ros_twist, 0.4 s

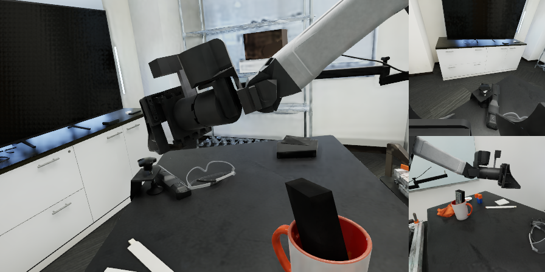R 581 -98 182, 77 -60 -21, -60 -80 7, 72. Camera 416 405 338, 16 -95 -28, -98 -13 -12

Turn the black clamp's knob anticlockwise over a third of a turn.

twist: {linear: {x: 0.141, y: -0.102, z: -0.100}, angular: {x: -0.19, y: -0.33, z: -0.48}}
gripper: {position: 0.072}
